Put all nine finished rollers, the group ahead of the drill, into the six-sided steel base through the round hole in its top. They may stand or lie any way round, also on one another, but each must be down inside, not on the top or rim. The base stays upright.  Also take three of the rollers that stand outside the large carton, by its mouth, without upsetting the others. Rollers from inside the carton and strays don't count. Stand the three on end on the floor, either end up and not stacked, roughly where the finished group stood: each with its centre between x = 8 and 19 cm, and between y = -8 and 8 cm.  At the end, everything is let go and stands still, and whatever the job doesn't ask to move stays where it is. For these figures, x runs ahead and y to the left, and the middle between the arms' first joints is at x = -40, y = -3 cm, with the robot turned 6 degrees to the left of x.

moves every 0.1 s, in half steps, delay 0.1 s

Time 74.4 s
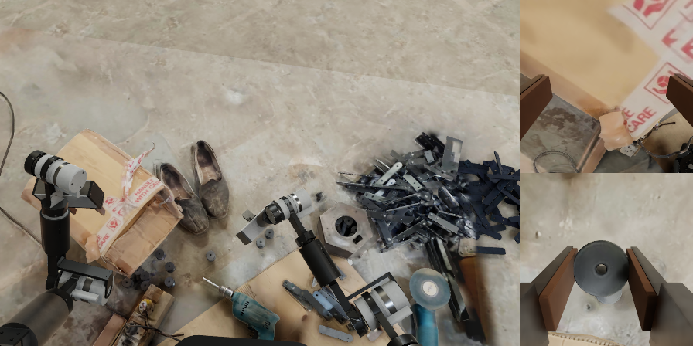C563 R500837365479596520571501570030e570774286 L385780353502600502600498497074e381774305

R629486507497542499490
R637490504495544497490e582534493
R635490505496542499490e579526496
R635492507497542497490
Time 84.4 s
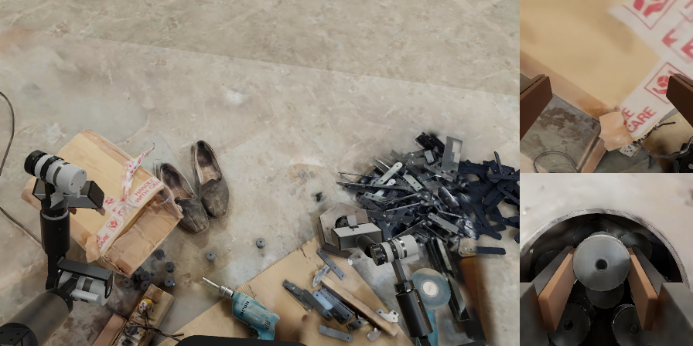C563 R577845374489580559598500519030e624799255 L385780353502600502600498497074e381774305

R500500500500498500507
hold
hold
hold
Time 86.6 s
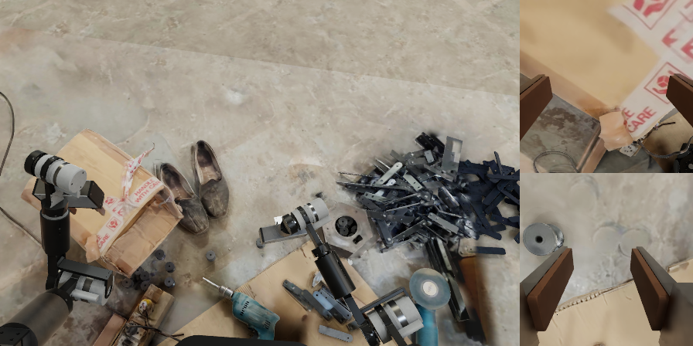C563 R518843359496598519598500522037e575781281 L385780353502600502600498497074e381774305

R437514496487498498500
R461506498493500498500
R481504500
R494500500
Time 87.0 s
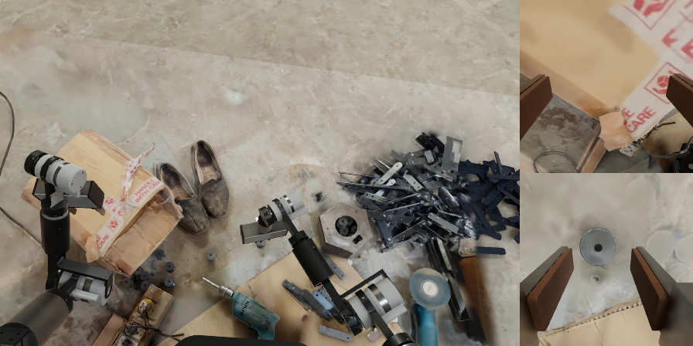C563 R507847358498599510597500523037e563770286 L385780353502600502600498497074e381774305

hold
hold
hold
R499512498500500500505
R500524500500500500505
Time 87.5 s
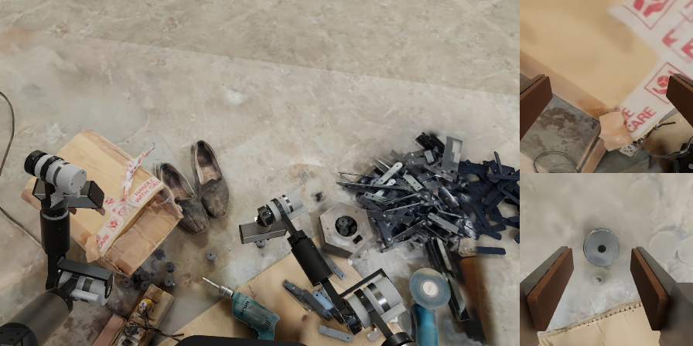C563 R506847358497599510597500523038e563770287 L385780353502600502600498497074e381774305

R499534498
R497542499
R497534499
R499522498
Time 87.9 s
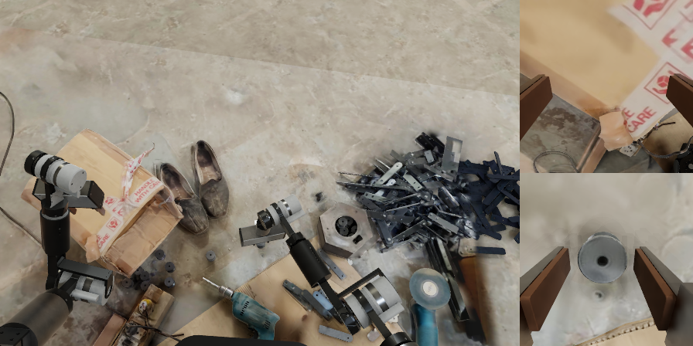C563 R506855358497599510597500523041e562769287 L385780353502600502600498497074e381774305

R500512500
hold
hold
hold
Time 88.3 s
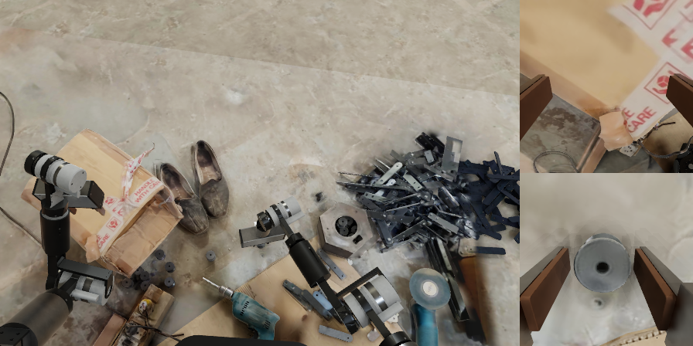C563 R506857358498599510597500523041e561768287 L385780353502600502600498497074e381774305

R500500500498500501479
R500500500498500501479
R500498500500500500491
R500500500500500500491
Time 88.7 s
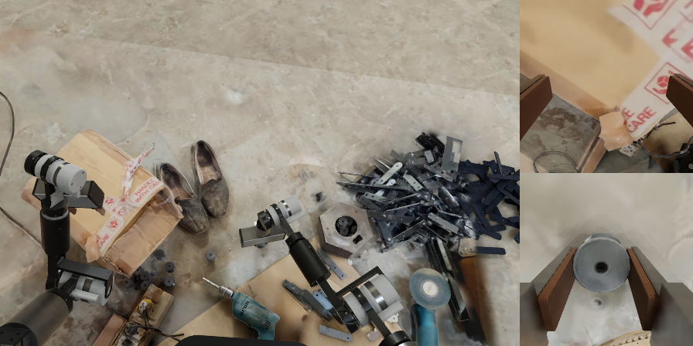C563 R506857358497599510597500523030e561768287 L385780353502600502600498497074e381774305

R500500500500500500491
R500482500
R500466500
R503438501
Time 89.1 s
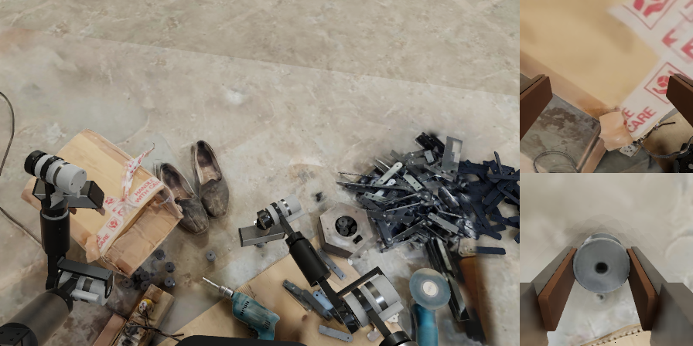C563 R506854358497600510597500523030e561768287 L385780353502600502600498497074e381774305

R505414503
R532428508498500501490
R559444512496500499490
R590464516495502497490
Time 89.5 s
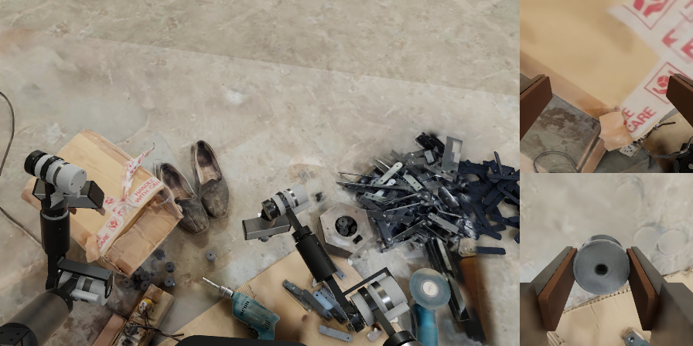C563 R511838359498600508597501523030e567770288 L385780353502600502600498497074e381774305

R612480519493502498490
R619486521491502499490
R619484521490504497490
R621488520490504497490
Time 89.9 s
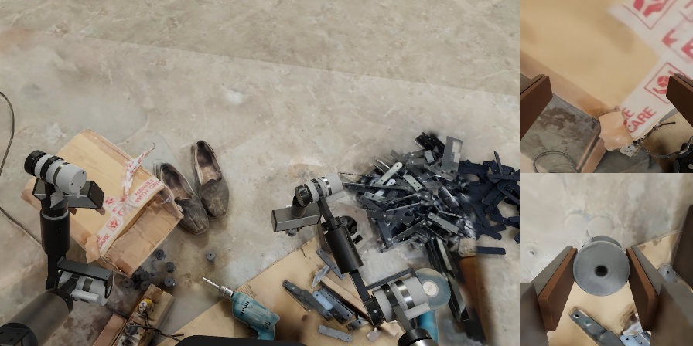C563 R535833363499600501598500522030e580773292 L385780353502600502600498497074e381774305

R621492520491502499490
R619496521491502499490
R616500520491502499490
R600500515493502498490
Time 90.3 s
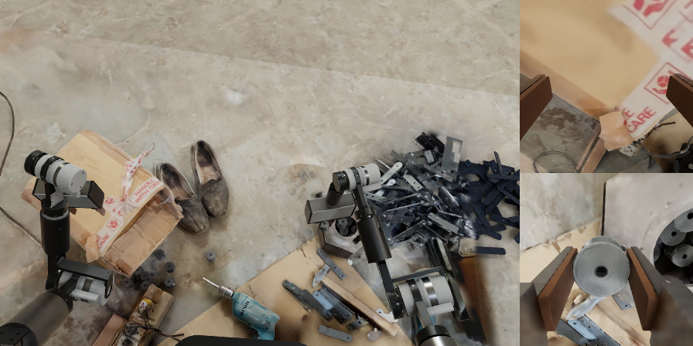C563 R561832367500600494598501521030e595772296 L385780353502600502600498497074e381774305

R583500514495502497490
R556500510
R535500505497502499490
R518500502
